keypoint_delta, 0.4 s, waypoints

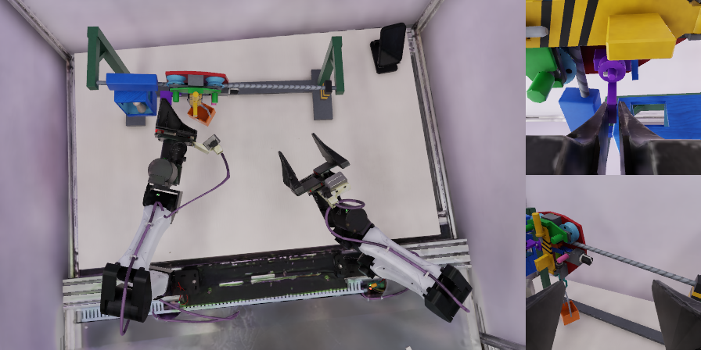R 92 1012 258, -45 -42 79, 87 0 50, 86. L -231 1066 383, 15 -10 98, -18 98 13, 8. Camera 1391, 1 98 19, 100 -1 0

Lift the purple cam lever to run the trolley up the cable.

R500500500504500503496499498 L492503496500489499497503500
